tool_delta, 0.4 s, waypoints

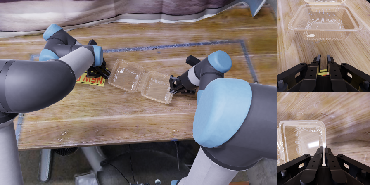R 139 911 520, -42 90 14, 86 44 -27, 3. L -154 929 616, 67 71 -22, -30 0 -95, 13. Camera 965, -1 87 49, 100 1 0

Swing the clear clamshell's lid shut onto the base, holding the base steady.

R499501501500500500497 L511502514500500500501
